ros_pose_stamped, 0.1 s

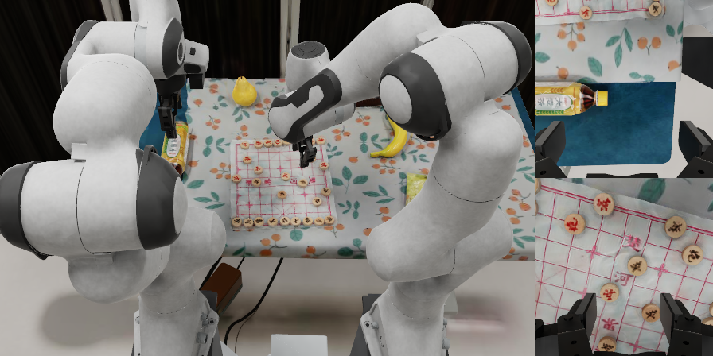R 388 -24 118, 2 0 -100, -95 -32 -2, 48. L 325 258 294, -2 0 -100, -100 -1 2, 85. Camera -521 33 1162, 62 2 -78, 2 -100 0
right_pose: {position: {x: 0.3878, y: -0.0237, z: 0.1179}, orientation: {x: -0.813, y: 0.582, z: -0.006, w: 0.006}}
right_gripper: {position: 0.0481}
left_pose: {position: {x: 0.3250, y: 0.2580, z: 0.2936}, orientation: {x: 0.710, y: -0.704, z: -0.008, w: 0.004}}
left_gripper: {position: 0.0849}

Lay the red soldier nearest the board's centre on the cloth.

right_pose: {position: {x: 0.4025, y: 0.0098, z: 0.0665}, orientation: {x: -0.826, y: 0.563, z: -0.001, w: -0.002}}
right_gripper: {position: 0.0480}
